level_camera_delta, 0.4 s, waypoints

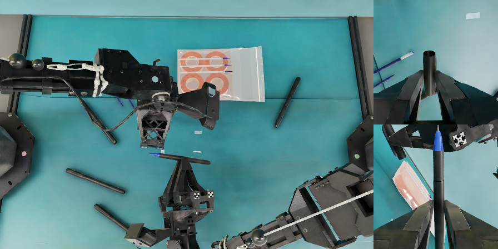R -11 696 135, -9 -8 99, 49 -87 -2, 9. L -76 715 233, -15 99 1, -4 0 -100, 10. Camera 801, 0 95 30, 100 0 0

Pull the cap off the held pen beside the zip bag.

R500501499500500500491 L519569504500499483490
